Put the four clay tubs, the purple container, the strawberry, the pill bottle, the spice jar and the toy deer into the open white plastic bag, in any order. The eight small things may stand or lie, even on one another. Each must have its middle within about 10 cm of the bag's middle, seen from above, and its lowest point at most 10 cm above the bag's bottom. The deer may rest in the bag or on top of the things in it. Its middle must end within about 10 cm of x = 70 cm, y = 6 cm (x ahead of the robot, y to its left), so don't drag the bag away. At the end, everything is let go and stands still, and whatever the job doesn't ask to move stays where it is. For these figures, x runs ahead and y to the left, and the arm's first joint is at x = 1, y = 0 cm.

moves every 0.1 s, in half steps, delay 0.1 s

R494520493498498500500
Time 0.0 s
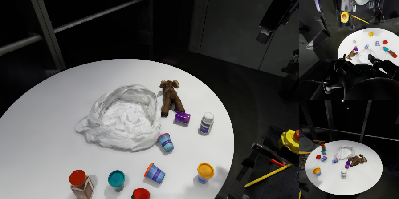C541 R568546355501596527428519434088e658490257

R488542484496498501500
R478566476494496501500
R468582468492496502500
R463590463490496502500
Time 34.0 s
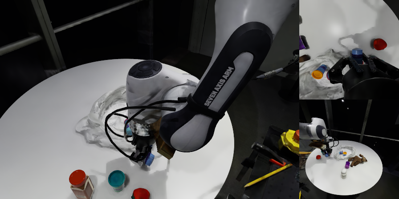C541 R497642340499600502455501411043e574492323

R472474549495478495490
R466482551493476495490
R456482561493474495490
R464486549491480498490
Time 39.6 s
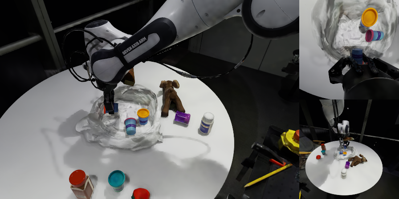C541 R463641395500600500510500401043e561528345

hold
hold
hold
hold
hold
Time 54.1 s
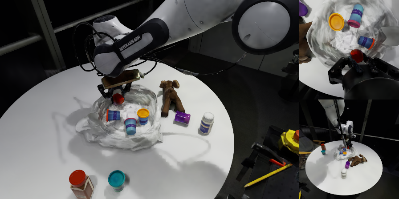C541 R467641408501600503409502459046e559531343

R502498498492502502490
R502498498492502502490
R503498497492502502490
R503498497492502502490
R503500497492502502490
R503500497492502502490
R503500497492502502490
R503498497492502502490
R503498497492502502490
R504498499494502501490
R504498499494500501490
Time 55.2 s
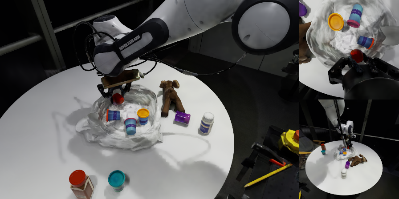C541 R467641408501600502409501460046e559531343

R504498499494500501490
R502516500494500501490
R500534502494500501490
R498550502494500501490
R498558502494500501490
R497550503
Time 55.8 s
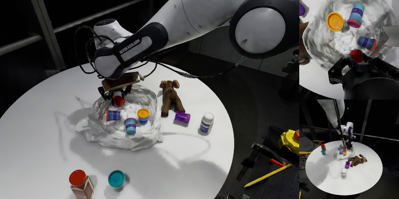C541 R468646408502600501409502460046e558534344

R495540505
R491522506497500505514
R491510506497500505513
R493500506497500505513
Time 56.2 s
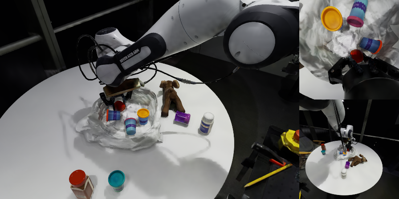C541 R468651408502600501408502460052e557538344

R493494506497500505507
R495472503
R497450503
R502418473497496503500
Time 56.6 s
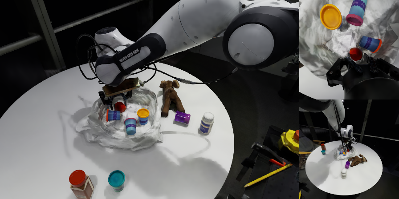C541 R467650409501600501408502460059e557538344

R510392442494492501500
R519398412494490499506
R528414389494488499506
R536436379493486497505
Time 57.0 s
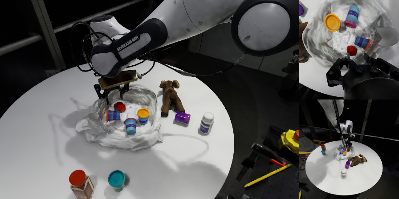C541 R464637403500600502410501457066e558528341

R538460403494490499500
R540472405496490499505
R540476405496490501505
R538474395496490501500
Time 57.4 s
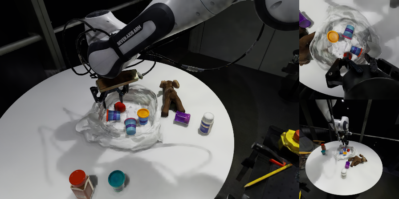C541 R465633392500600501412501452069e560517337

R534474412498492500500
R533472409498492500505
R534472406498490500505
R534474396500488500500
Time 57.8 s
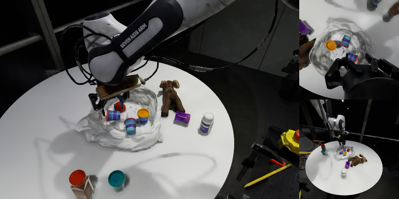C541 R467631378500600500415500448076e562509332

R532478415500490500500
R534476412500490500500
R533476411500490500500
R535474402500490500500
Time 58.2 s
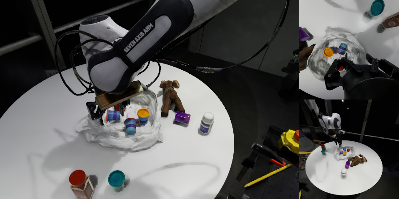C541 R469629366500600499417499444076e564503328

R532478423502492500500
R531476419502492500500
R533476417502490500500
R532476413502490500500
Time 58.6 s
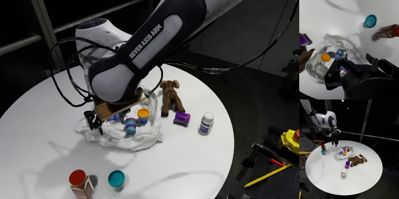C541 R470628355500600499420500440076e566499323

R532476405502488502500
R533476400502488502500
R532478415502490502500
R532480415502490500500
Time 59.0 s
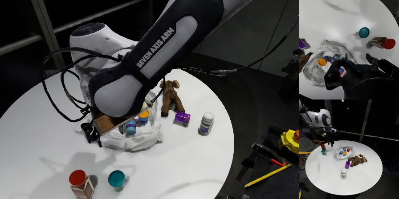C541 R471626341500600499423500436076e568495319

R532482413500488500500
R528484434500490502500
R528490432502492502500
R528494434502492502500
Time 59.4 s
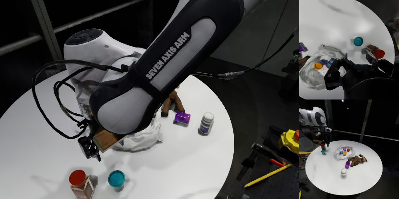C541 R473625331501600499426499433076e569492315

R527496447502494502500
R524508452502494502500
R524514460502494502500
R522516468
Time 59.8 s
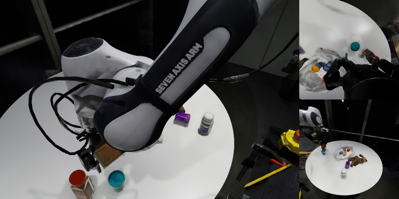C541 R474627324500600499428500431076e569492313

R518520478
R513522487
R510524492
R509524494
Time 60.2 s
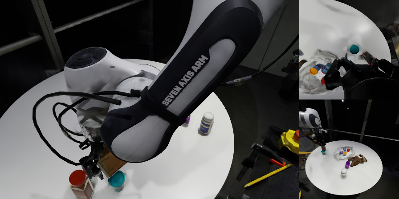C541 R475630321500600499429500430076e568492313

R509524494
R509522496
R507522496
R508518498
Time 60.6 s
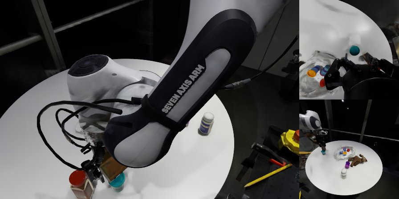C541 R475633321500600499429500430076e567493313

R508512498
R506506499
R505502497
R505500497
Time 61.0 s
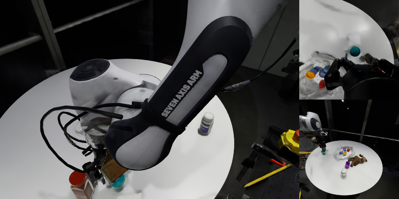C541 R476634321500600499429500430076e566494314

R505500497
R505500497
R505500497
R505500497
R508500498
R506498501
R506498501
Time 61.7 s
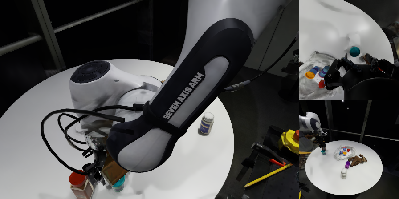C541 R476635321500600500429500430076e566494313

R504496501
R504496501
R504512501
R504528501
R502548500
R500562500
R498562500
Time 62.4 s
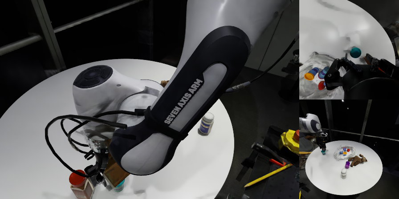C541 R477639321500600500429500429076e564496314

R496556501
R492542502
R488528503
R486516503500500500460
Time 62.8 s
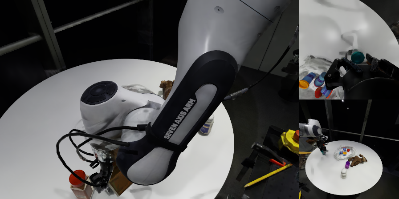C541 R478646320500600500429500429076e562500315

R486506503500500500460
R488502503500500500460
R490500502500500500460
R490502502500500500460
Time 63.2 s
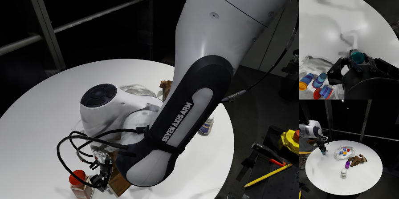C541 R477648320500600500429500429051e561501315

R492502502500500500460
R492502502500500500460
R492502502500500500460
R492502502
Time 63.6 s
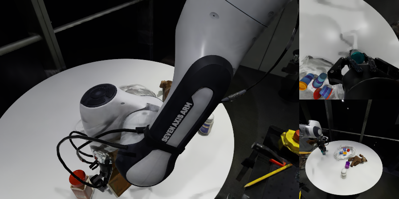C541 R477648320500600500429500429051e560501315

R492502502
R492502502
R494502501
R497482503
R500462502
R498436537500498498490
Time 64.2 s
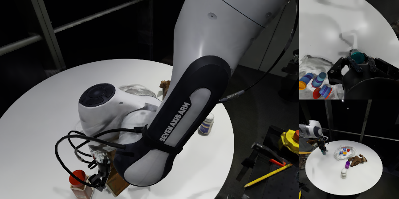C541 R475647321499600500429499430051e561501315

R498414572499496496490
R501414594499494496490
R503424604497492497490
R505438597495492497490
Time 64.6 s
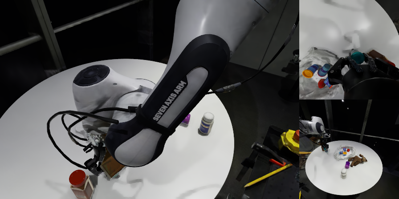C541 R472638333499600503429501429051e563499317

R508458562493492495490
R506464556493492495490
R503466557491490498490
R500466564491490498490
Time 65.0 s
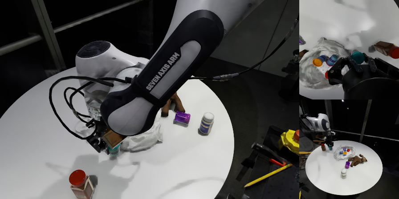C541 R472634344499600503430502428051e565498321

R497466577491490498490
R496468581491490498490
R493476569491492498490
R491480570491492498490
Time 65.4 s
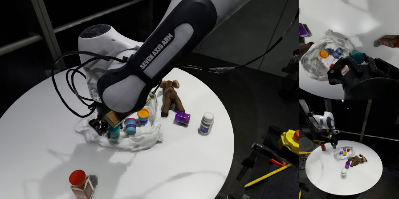C541 R471629359499600504432502426051e567499325

R490482572491490498490
R491486553491492498490
R492488557489492498490
R492490557489492498490
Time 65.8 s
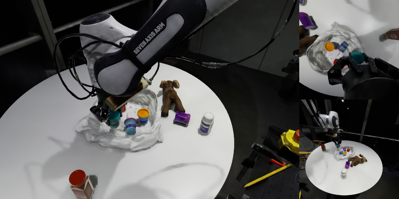C541 R470627369500600504434503425051e566502329

R494492544490492500490
R493500543492492500490
R494506538492492500490
R495508532491492498490
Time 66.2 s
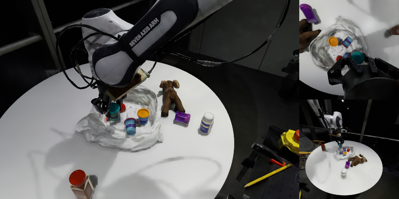C541 R469627377500600503435502424051e565505332

R497514521491494498490
R499518513492494500490
R501520506492494500490
R503518503492494500490
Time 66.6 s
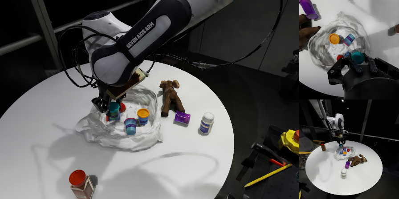C541 R468631380501600503436502424051e564509334

R503514503492496502490
R501512504494496501490
R500510502494496501490
R498508502495496503490
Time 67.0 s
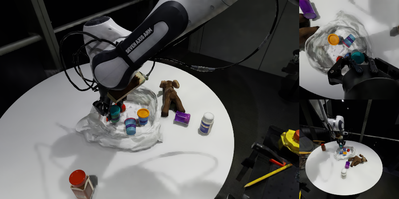C541 R468634380502600502436502424051e563511334

R498504502495496503490
R498500502495496503490
R499496504495496503490
R499494504495496503490
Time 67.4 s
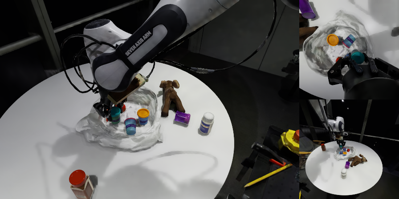C541 R469635380502600501436502424051e562511335

R498492502495496503490
R498492502495496503490
R500494502495496503490
R500494502495496503490
R500494502495494503490
R500494502495496503490
R500494502495496503490
R500494502495496503490
R500494502495496503490
R500500502495490503490
R500508500495484503490
R500528500497484503490
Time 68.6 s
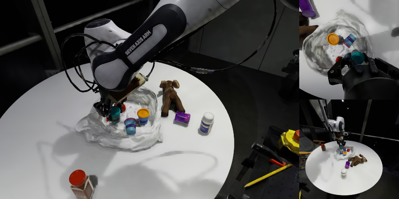C541 R469635380501600501438502421051e562512335

R497548497497488503490
R495554495497492503490
R495554497497494503490
R494540499
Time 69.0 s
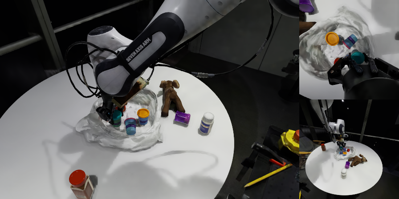C541 R469641380501600500442501419051e561514336

R494528501
R493514504500498502514
R495506503500498502513
R495498503500498502513
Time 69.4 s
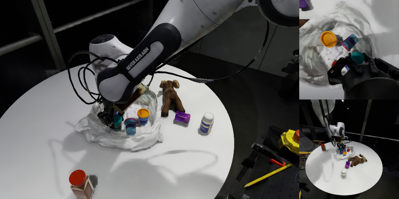C541 R469646380501600499442500419057e560518337

R497496503500498502506
R498474502
R500454500
R521418501
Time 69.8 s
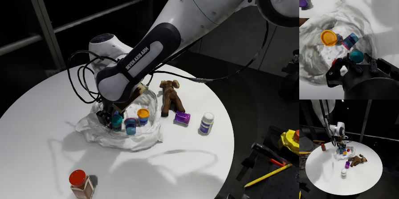C541 R468645380500600500442500419063e561516337

R543386501502496498500
R578390499501494496505
R605406495500494492505
R623428489500494492500
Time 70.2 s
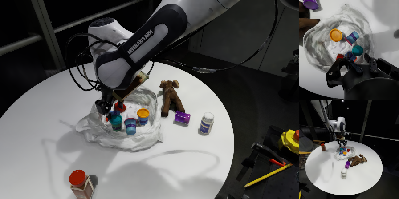C541 R471632384499600503443501418069e565509336

R630452487502494491500
R632466487502494491500
R631474489505492493500
R630480493507492494509
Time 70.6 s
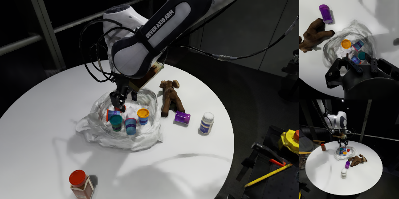C541 R486627385503600503444504417068e573499334

R629484498507492494509
R624486497507492496507
R622488497507492496500
R622490495507492496500
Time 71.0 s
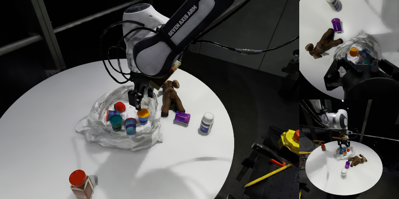C541 R499626387505600505445507416077e579493332

R607488494507492496500
R607490494507492496500
R609490494508492498500
R590490492506492499500
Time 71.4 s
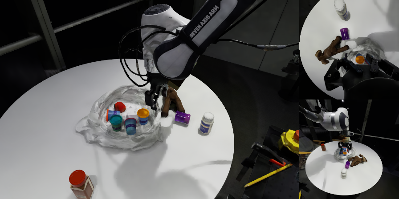C541 R514627388507599509448511416077e585488330

R595494493506492499500
R597496495507492496500
R598504496507492496500
R595510495506494499500
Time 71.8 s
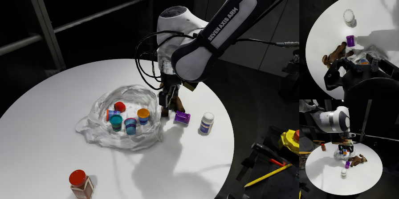C541 R524628390508599511449513415077e588485328

R572506492504494499500
R557514489504494499500
R542518488504494499500
R532518489
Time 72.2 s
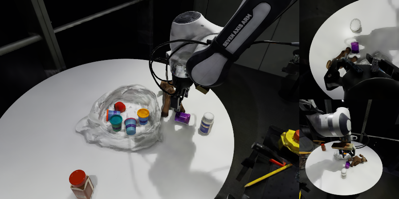C541 R534631391509599513451516414077e590484328

R524522488
R516524488
R510526490
R508524490
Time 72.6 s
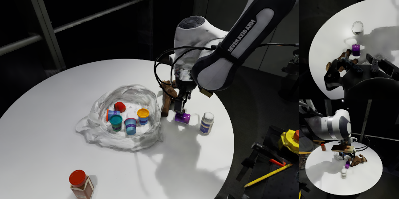C541 R536634390509599514453516413077e590485329

R506524490
R506522490
R504522491
R504518491
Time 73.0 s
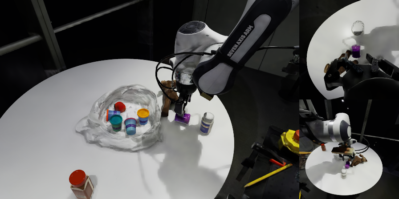C541 R537637390509599513453516413077e589486331

R502512491
R503508493
R501504494
R501502494
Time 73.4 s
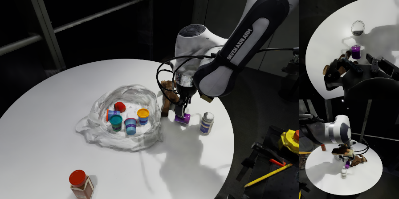C541 R537639390509599513453516413077e588487332

R501502494
R501502494
R501502494
R503502493
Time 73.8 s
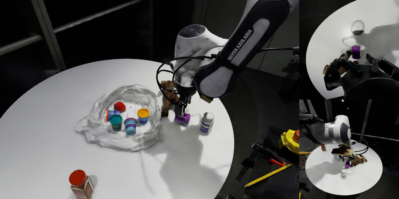C541 R537639390509599514452517414077e588487331

R503500493
R503500495
R503498497
R503498497
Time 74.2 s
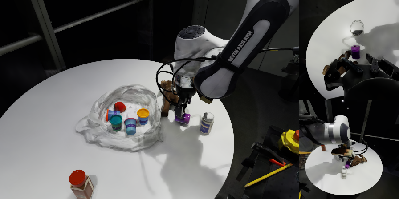C541 R537639390509599514452517414077e587487332

R503498497
R506514499500502500500
R508530500500504500500
R507548503
R505562505
R504562507
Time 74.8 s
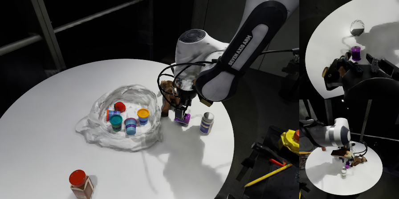C541 R538642389509599514451517415077e586489333

R499556513
R495542515
R493532516
R493518514500502500460
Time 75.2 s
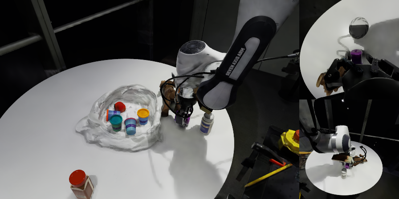C541 R539651390509599514451516415077e582493336

R492510510500502500460
R494504510500502500460
R494500508500500500460
R495500507500500500460
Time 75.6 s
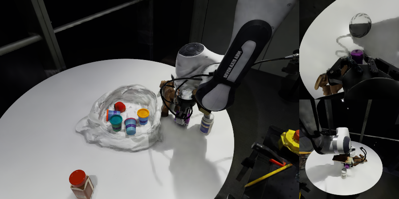C541 R539652390509599514450516415048e581495337

R495500505500500500460
R495500505500500500460
R495500505500500500460
R495500505
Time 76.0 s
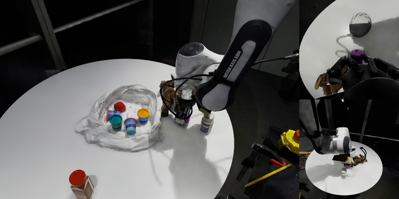C541 R539652390509599514450516415048e581495337

R495500505
R495500505
R497502505
R498482502
R500464500
